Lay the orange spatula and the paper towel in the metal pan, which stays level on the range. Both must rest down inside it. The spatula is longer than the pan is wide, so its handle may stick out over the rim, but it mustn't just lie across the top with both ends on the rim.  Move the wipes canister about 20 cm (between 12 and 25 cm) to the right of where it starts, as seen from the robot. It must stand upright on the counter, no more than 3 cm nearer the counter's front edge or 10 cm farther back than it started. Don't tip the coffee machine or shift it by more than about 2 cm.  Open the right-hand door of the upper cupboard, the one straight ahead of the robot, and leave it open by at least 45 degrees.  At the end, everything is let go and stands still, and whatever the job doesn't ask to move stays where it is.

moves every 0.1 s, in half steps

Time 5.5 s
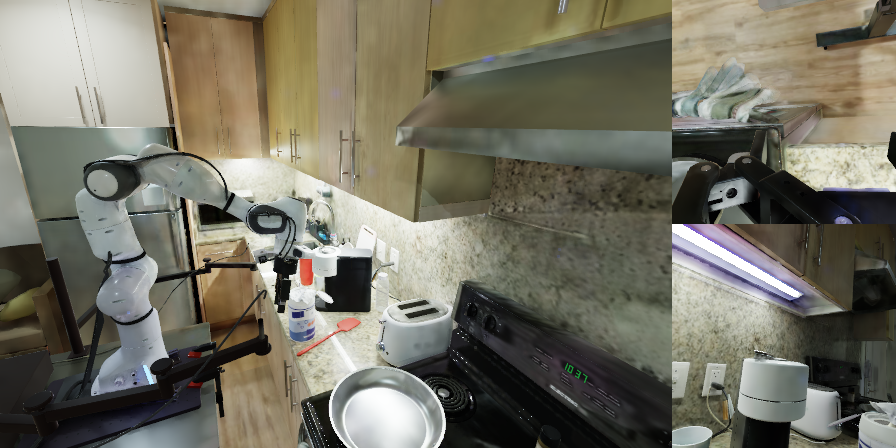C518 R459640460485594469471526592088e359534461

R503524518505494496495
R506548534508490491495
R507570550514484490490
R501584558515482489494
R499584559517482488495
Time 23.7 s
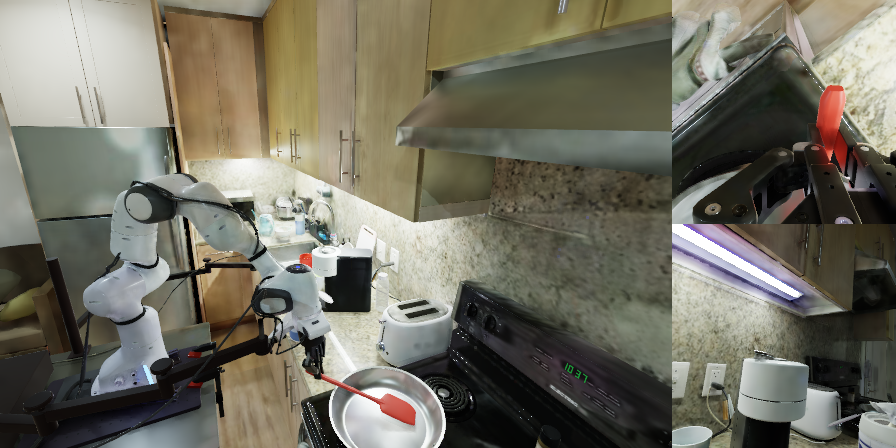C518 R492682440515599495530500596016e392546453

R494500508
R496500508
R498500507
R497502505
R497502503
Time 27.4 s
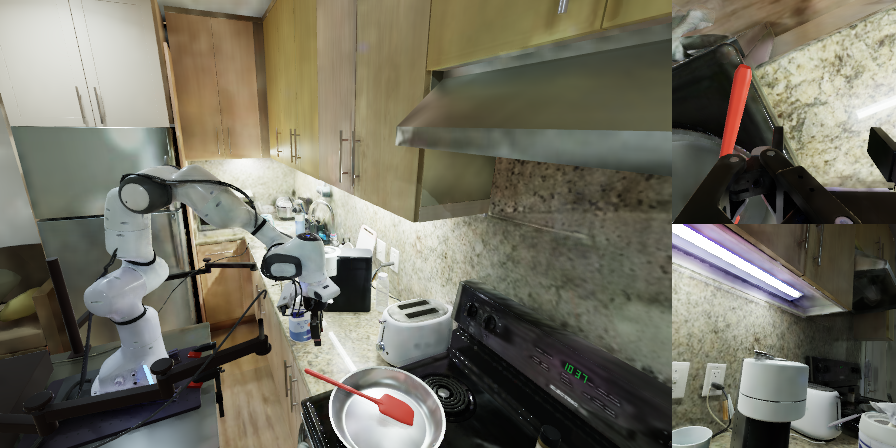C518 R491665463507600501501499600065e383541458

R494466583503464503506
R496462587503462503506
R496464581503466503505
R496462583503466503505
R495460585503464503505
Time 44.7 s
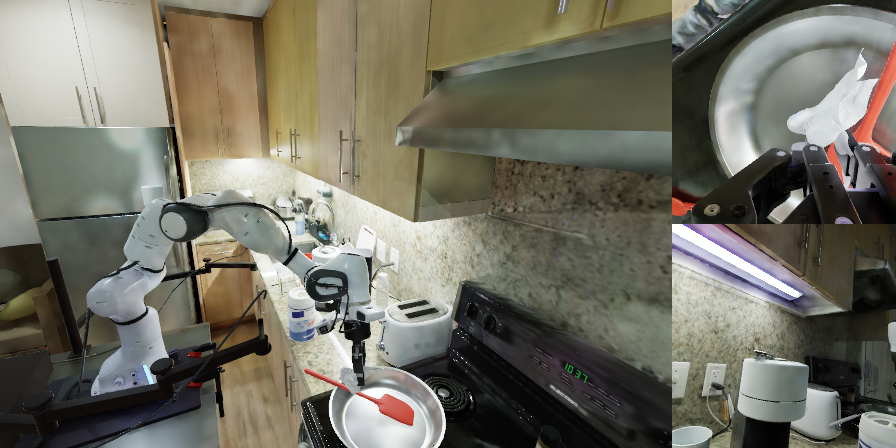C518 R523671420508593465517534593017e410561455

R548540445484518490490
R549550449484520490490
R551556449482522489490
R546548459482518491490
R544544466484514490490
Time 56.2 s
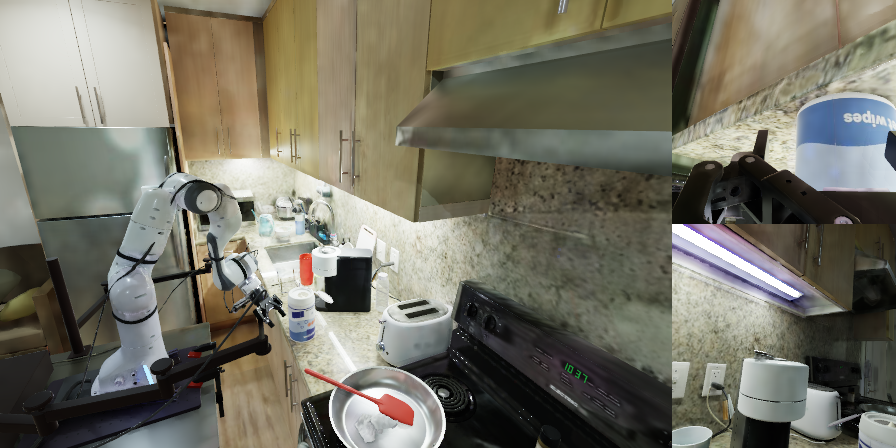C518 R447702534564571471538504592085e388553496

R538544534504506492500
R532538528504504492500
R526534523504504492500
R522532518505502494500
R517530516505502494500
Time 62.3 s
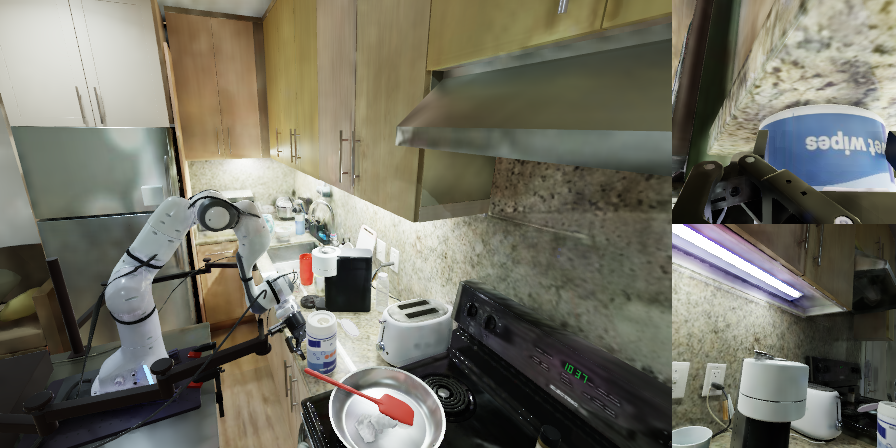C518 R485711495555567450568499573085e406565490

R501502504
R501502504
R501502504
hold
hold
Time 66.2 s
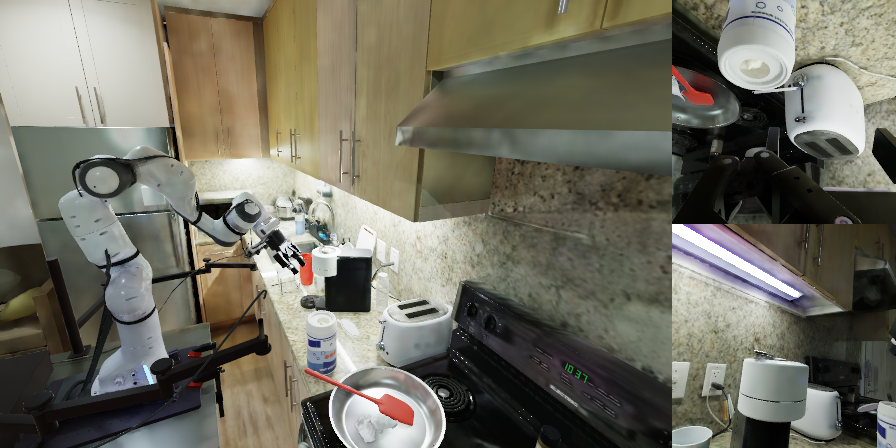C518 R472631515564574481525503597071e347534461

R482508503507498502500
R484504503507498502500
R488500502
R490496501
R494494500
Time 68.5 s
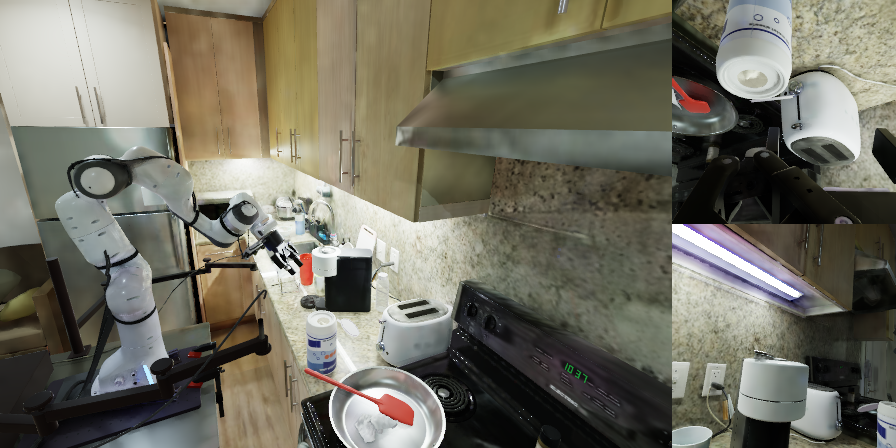C518 R470632515563576484524501597071e345534459

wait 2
R508468506501494497500
R512436511500488494500
R519392519501478491500
R520360523503472489500
R520342525504470486494
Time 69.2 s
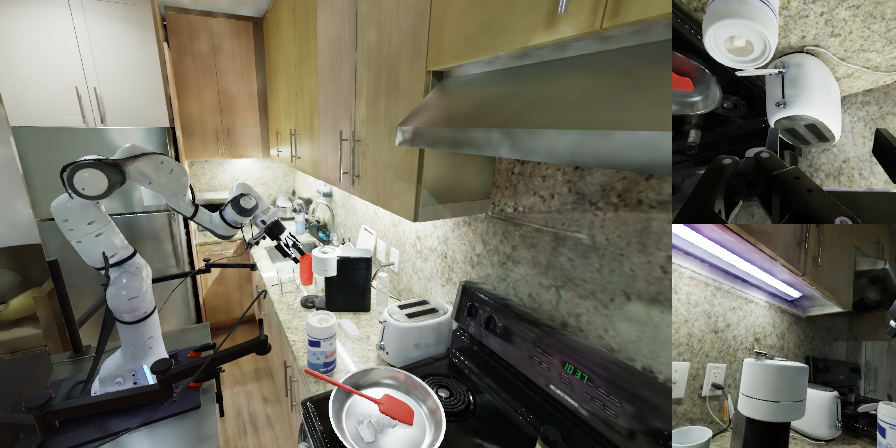C518 R474618518567574490514500599071e343534457

R521338527504468484494
R522342531504466486493
R525346534502466487500
R532350536502466487500
R539354538502466487500
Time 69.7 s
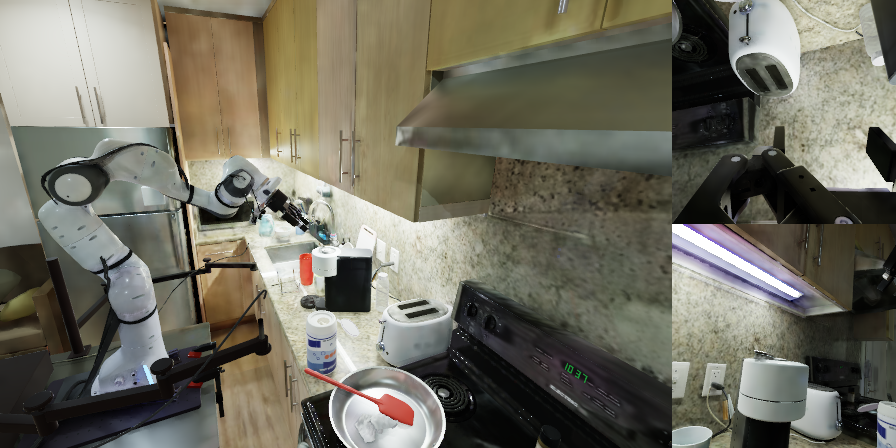C518 R479589523573568506494497600063e338535450

R545356543502468487500
R550358545502468487500
R558360551502468487493
R565364555502466487493
R573366559500466487493
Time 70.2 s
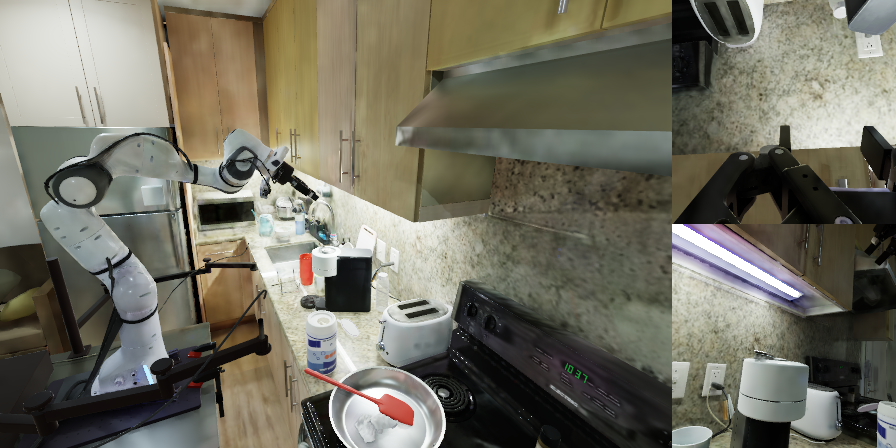C518 R487562530575561524473496596056e343535449

R577368560500468487500
R580368563500468487500
R583366564500470485500
R580370563498470486500
R577374560498472486500
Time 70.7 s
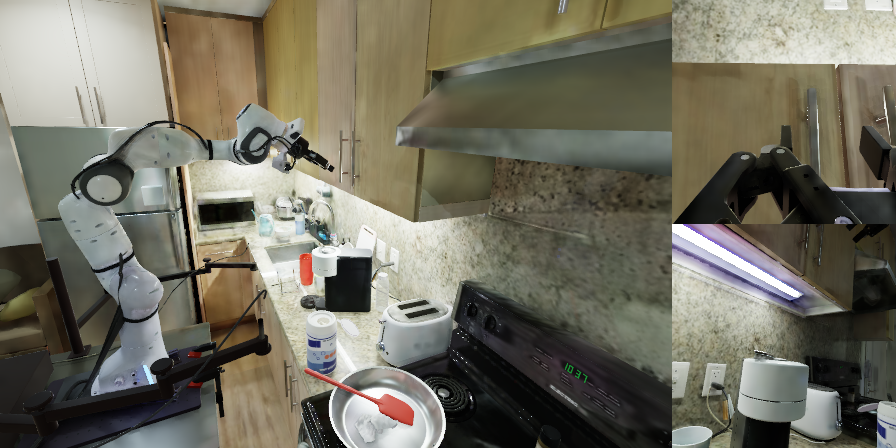C518 R500537539573554541453496588054e355534454

R556414545495482491500
R537450532494490495500
R520480523495496497500
R509494514
R504498507
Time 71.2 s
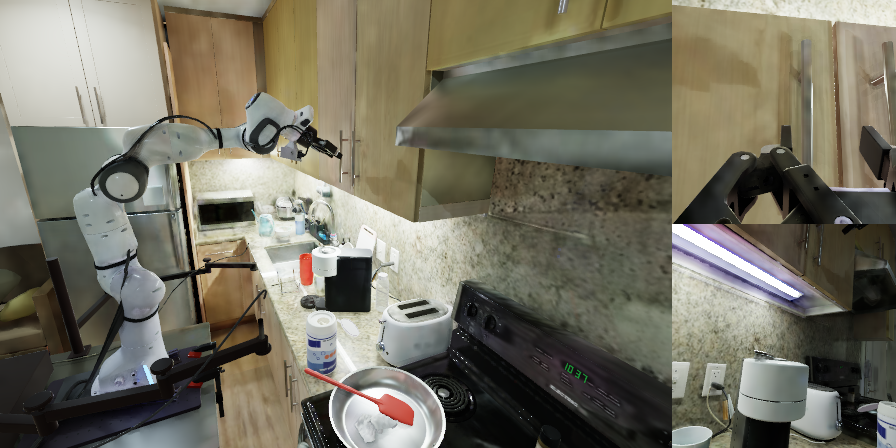C518 R505529543573552545448499585054e361535460

R501498504
hold
hold
hold
hold
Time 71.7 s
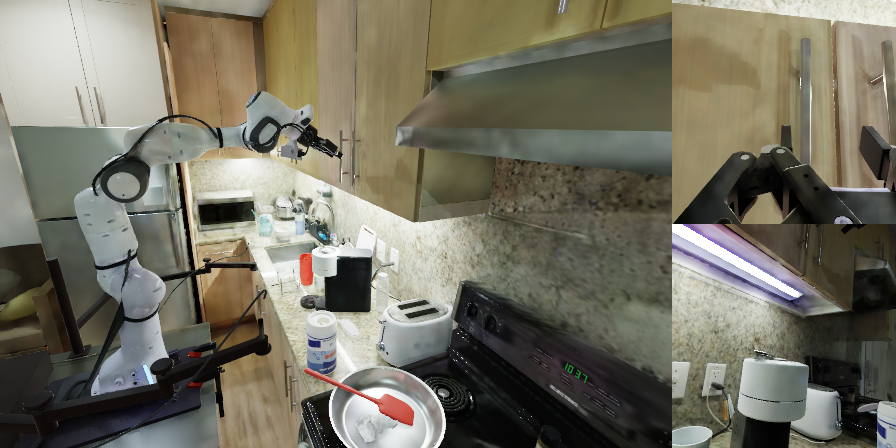C518 R505529543572553545448500585054e361535461

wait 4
R518512509500500500494
R537524518500500500494
R554532527500502500494
R564534532
R554522527
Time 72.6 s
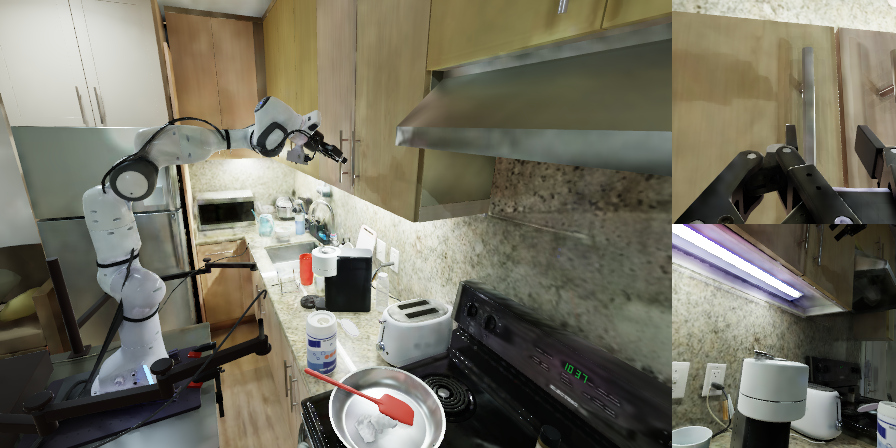C518 R511534547571555545448499585048e365536466

R552516526
R546510521
R543508516
R539506511
R538506507
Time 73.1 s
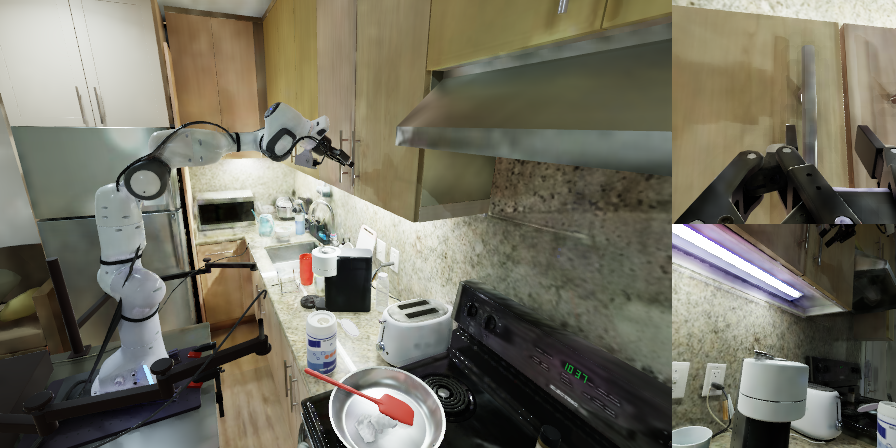C518 R517538551571555545447499585048e370537473

R535504504
R532504501
R531504499
R531504499
R529504499
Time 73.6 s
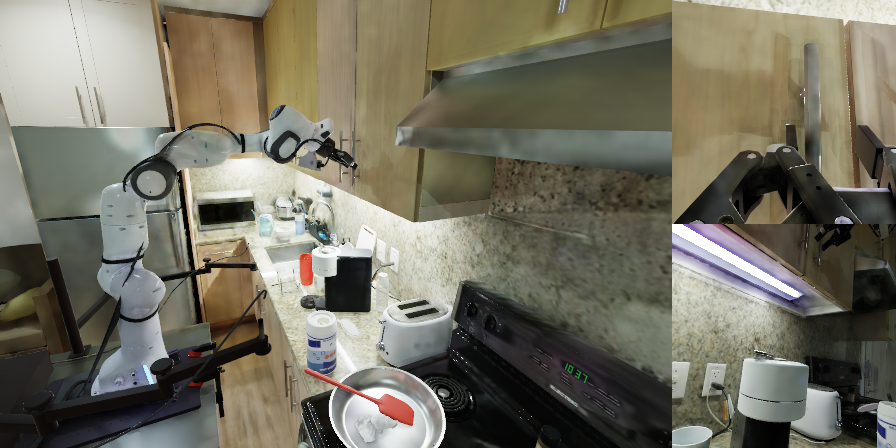C518 R520540553571555545447499585048e372539476

R527502498
R522500495
R517496493501502496460
R514496491501502496460
R514496491501502497460
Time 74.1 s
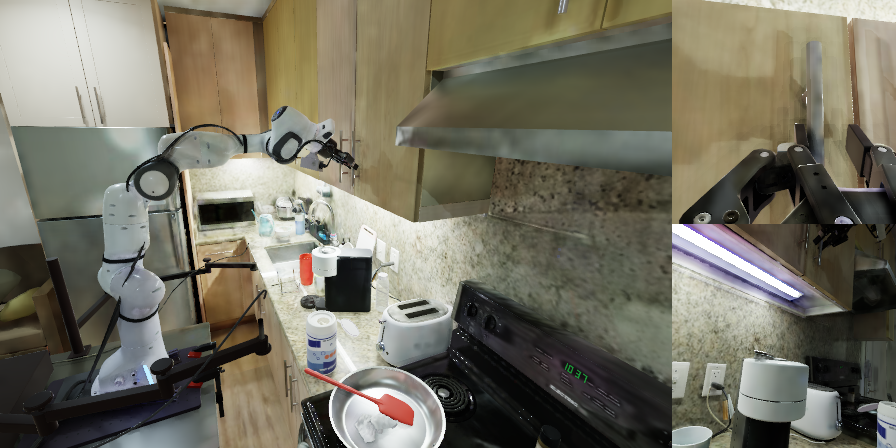C518 R521540553571554544448500585030e373539477

R512496492501502497465
R509498495501502497476
R504498505501500497486
R504498505501500497487
R504498505501500497487
R504498505501500497487
R504498505
R504498505
R504498505
R504498505
R504498505
R504498505
R504498505
R504498505
R504498505
R504498505
R504498505
R504498505
R492498500501498497490
R479498494501496497490
R456500478501492497490
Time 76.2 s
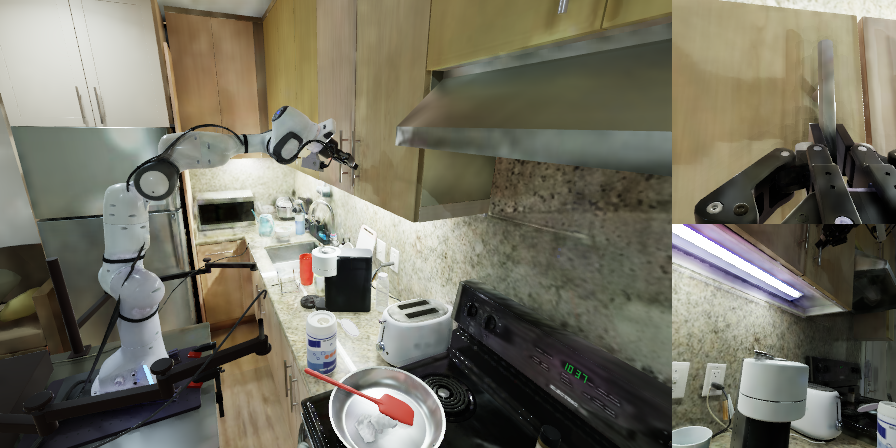C518 R522540552572554544448500585013e373539476

R432500464501486497490
R411500448502482499490
R394500434502480499490
R390500427502480499490
R389500419504482499490
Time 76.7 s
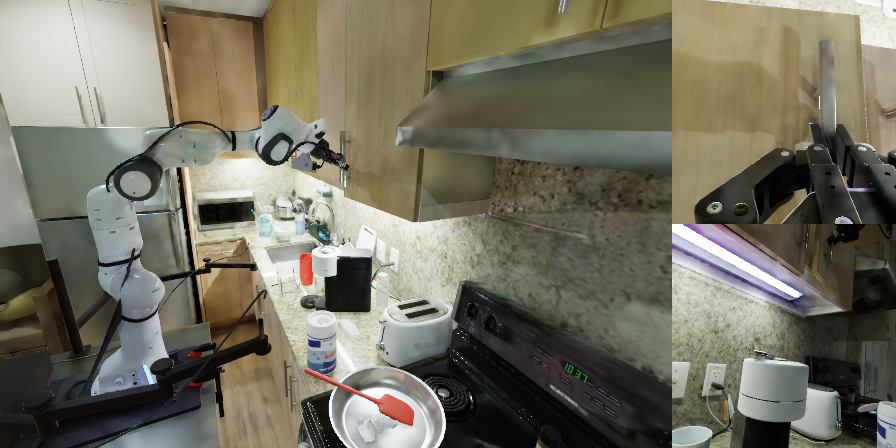C518 R512540546568554550440501580013e365536466

R391500412504482499490
R397500410504484499490
R402500407504484499490
R407500401502484499490
R413500401502484499490
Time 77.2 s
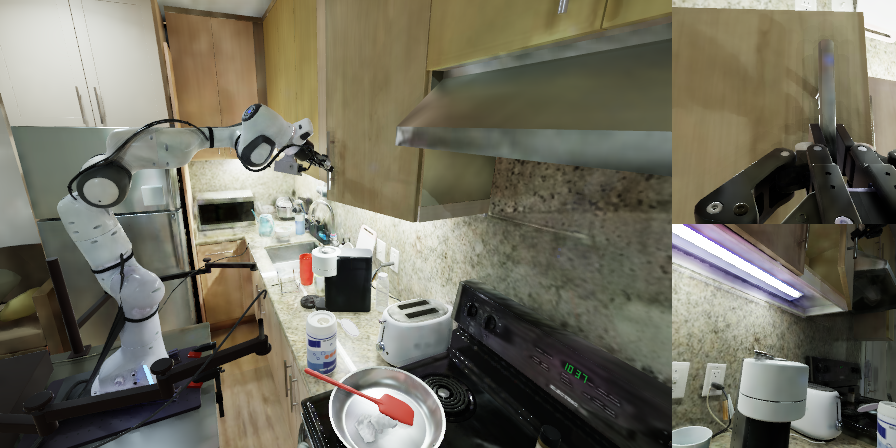C518 R498540534562554557432500574013e354535449

R417502396502484499490
R423502392504484499490
R429502392504486499490
R435502390504486499490
R440502389504486499490
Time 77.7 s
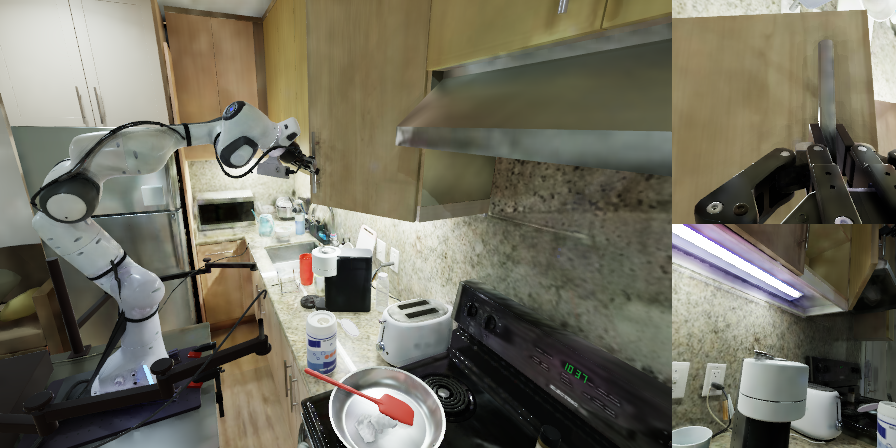C518 R486540518555555563425500566013e345538435

R447502391504486499490
R453502389504486499490
R459502387503486497490
R464502390503488497490
R470502390503488497490
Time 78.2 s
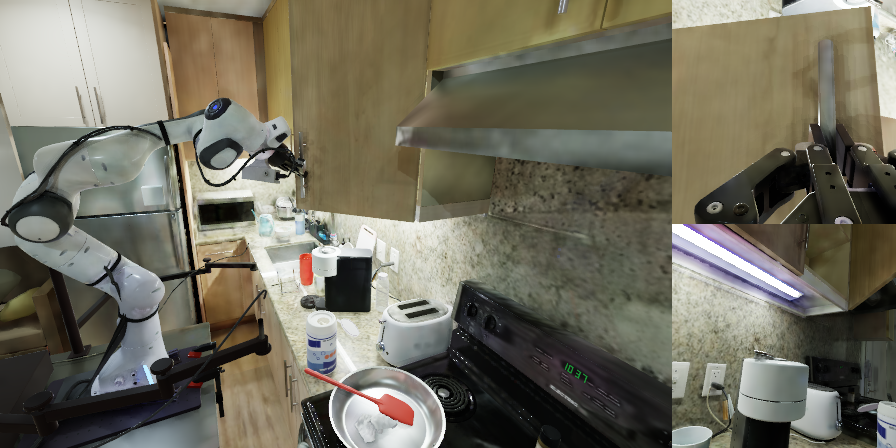C518 R478540501548554569418500557013e338544423

R478502394504488499490
R482504403504490499490
R488504420502492499490
R495504437502494499490
R499504450500494500490
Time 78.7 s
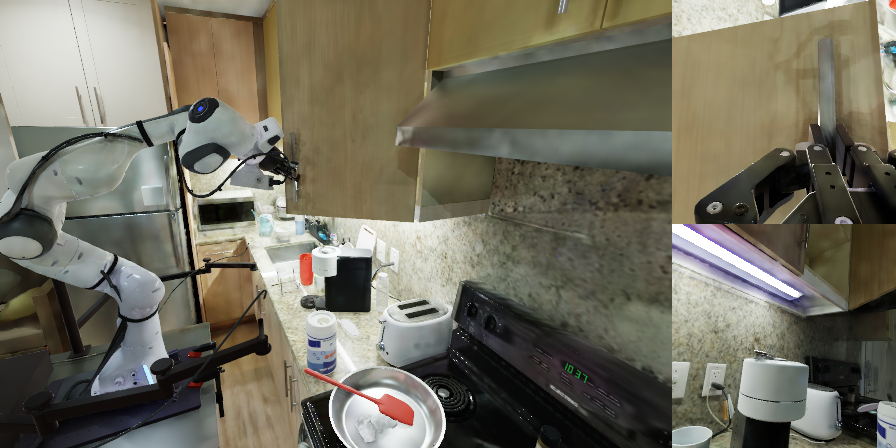C518 R474540485544553573414500552013e335549415

R502504460
R502504466
R503504470498496501490
R504504472
R504504472
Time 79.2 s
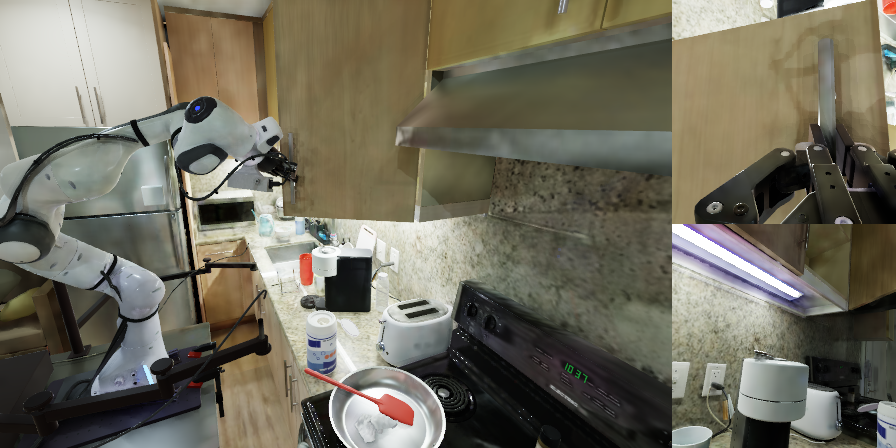C518 R473540481542553574413500549013e335550414

R504504472500498500490
R504504474
R506504477
R505504484
R507504487
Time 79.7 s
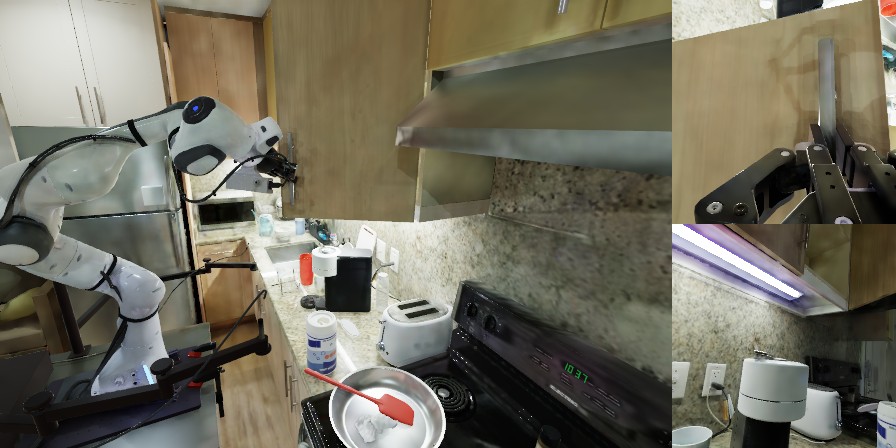C518 R473540478541552575412500548013e335550413

R505504490
R506504492
R506504492
R506504492
R506504494
R507504496
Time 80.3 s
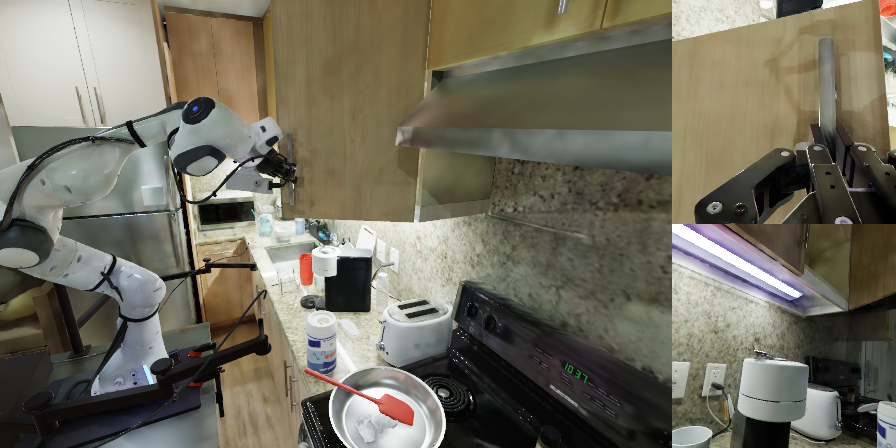C518 R473540477541552575412500547013e336551412

R506504498
R506504498
R506504500499502503514
R506504500499502503509
R506504500499502503521
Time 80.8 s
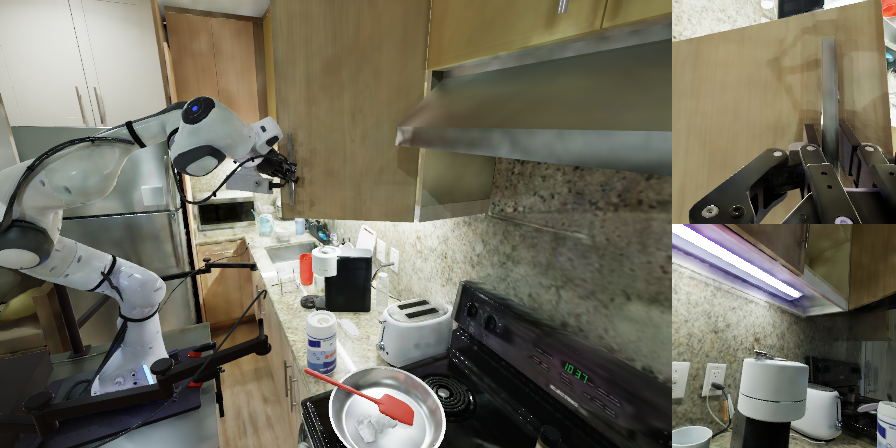C518 R473539476541552575412501548022e336551411

R503506503499502503513
R499506509499502503510
R499504509
R498504507
R497502505
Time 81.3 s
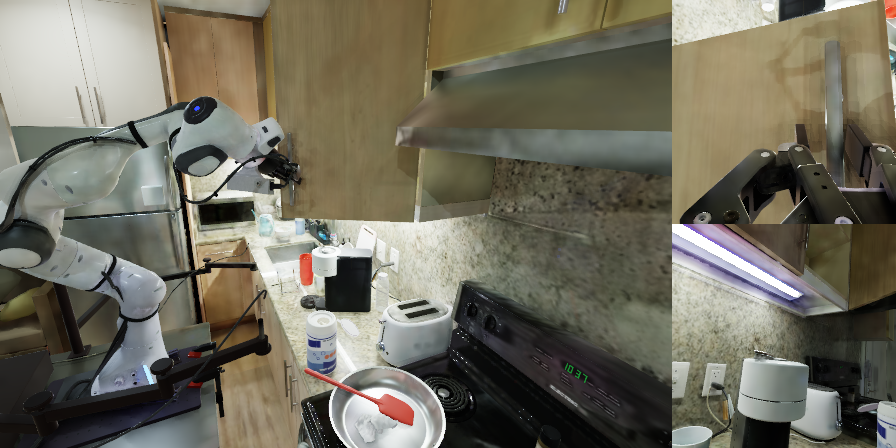C518 R474540477541553574412500548034e337551411

R497500503
hold
hold
hold
R483494474500500500512
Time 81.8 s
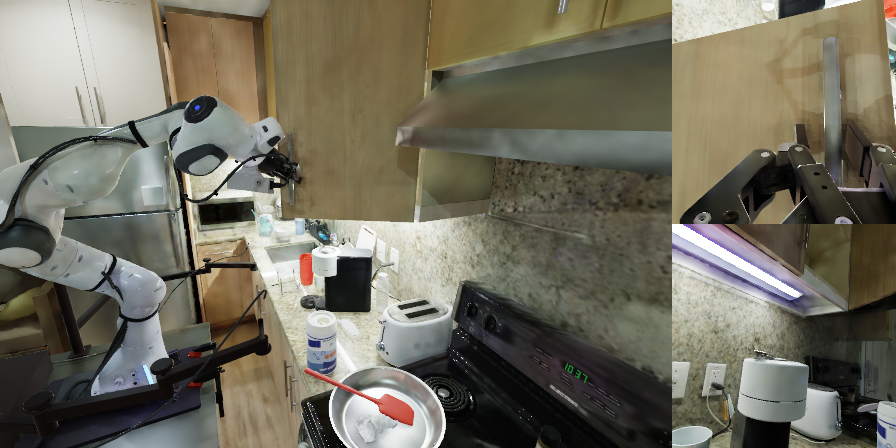C518 R474540477541553574412500548035e337551411

R474488456500500500512
R467484447500500500509
R462480445501498502514
R462482451501496502514
R466484458499496503514
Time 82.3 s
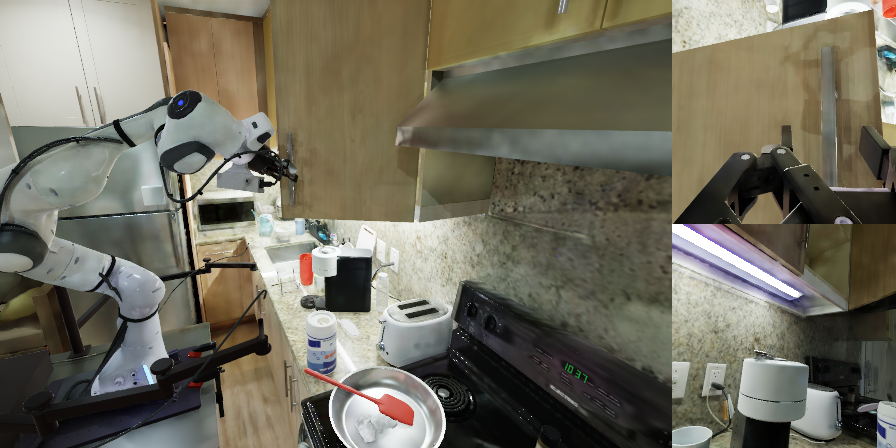C518 R470537469542552574413500550057e333553410

R471488467499496503506
R475490472
R478492477
R480494477
R480494477
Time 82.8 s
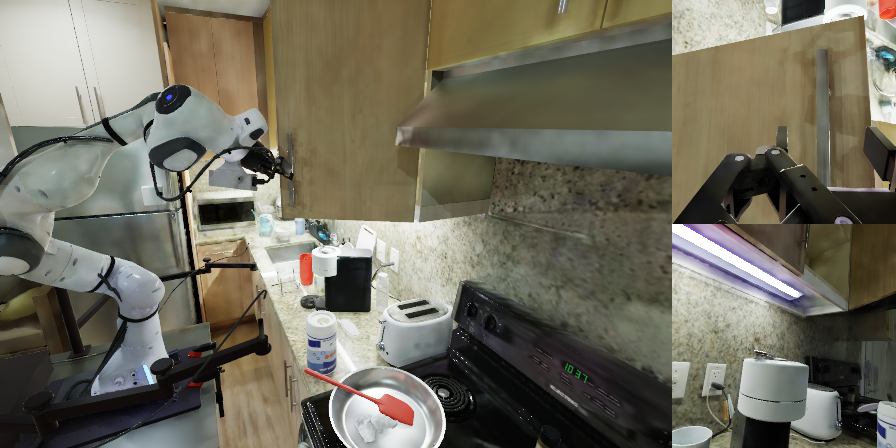C518 R468535465542552574413500549060e332554409

R480494477
R481496479
R485498484
R486500490
R489502493
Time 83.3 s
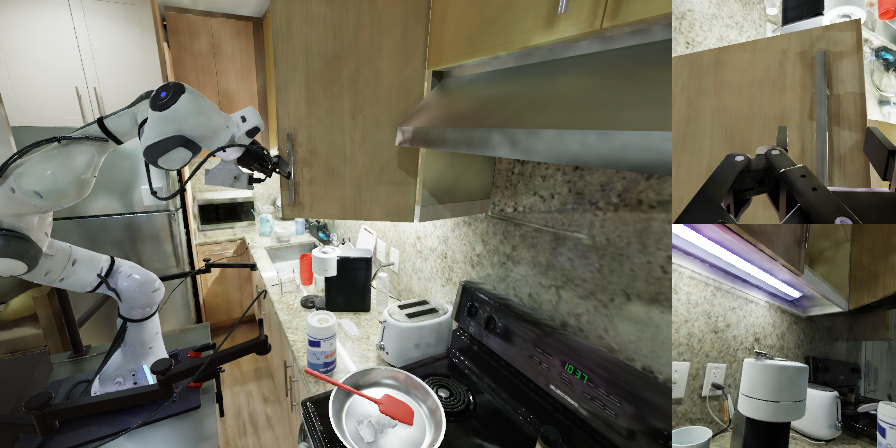C518 R467534463542552574413500549060e331554409

R489502493
R491500492
R494500494
R499500496
hold
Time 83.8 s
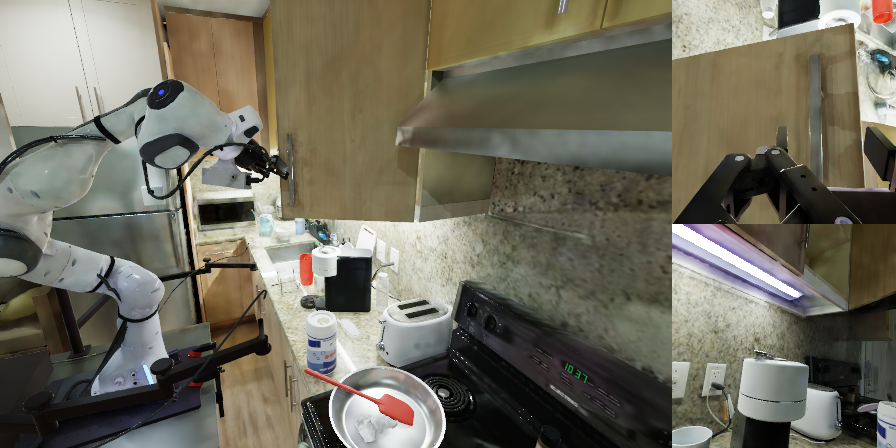C518 R465534462541553574412499548060e331555409

hold
hold
hold
hold
hold
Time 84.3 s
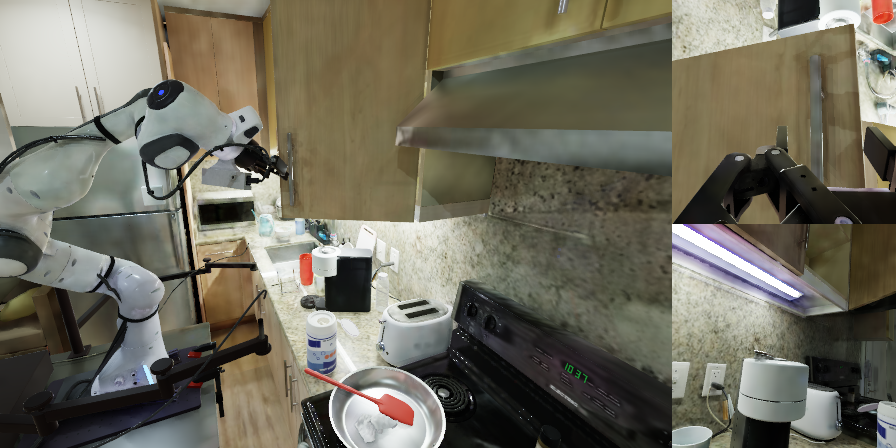C518 R465535462541553574412499548060e331555409

hold
hold
hold
hold
hold
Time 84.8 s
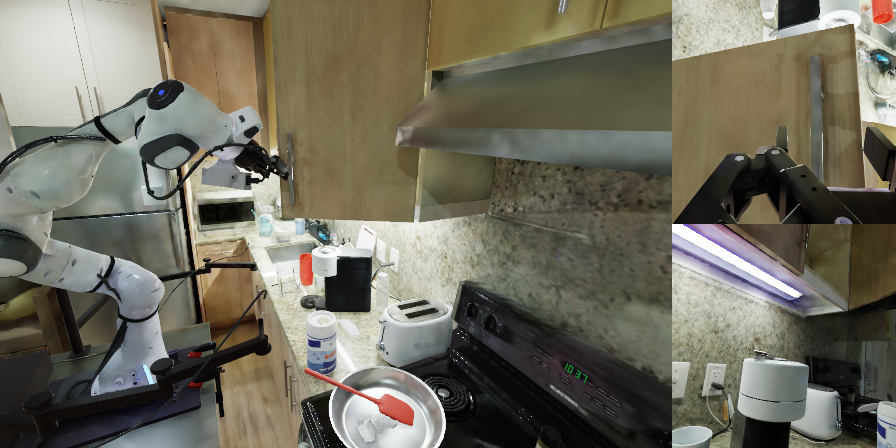C518 R465535462541553574412499548060e331555409

hold
hold
hold
hold
hold
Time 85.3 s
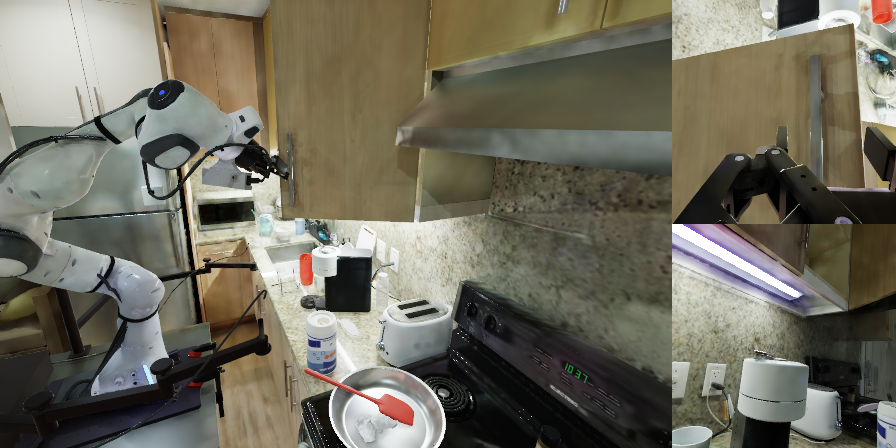C518 R465535462540553574412499548060e331555409

done
